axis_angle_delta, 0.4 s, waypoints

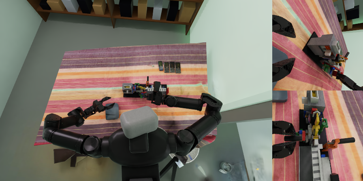R 372 -86 132, 36 29 -89, -8 -94 -34, 15. L 353 225 85, 48 -73 -49, -83 -56 1, 57. Camera 66 0 1286, 30 0 -96, -5 -100 -2

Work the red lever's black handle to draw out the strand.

right position: 0.3 2.4 0.9; rotation: 0.61 -0.77 0.17 0.3; gripper: 0.0
left position: 0.0 0.0 0.0; gripper: 5.8
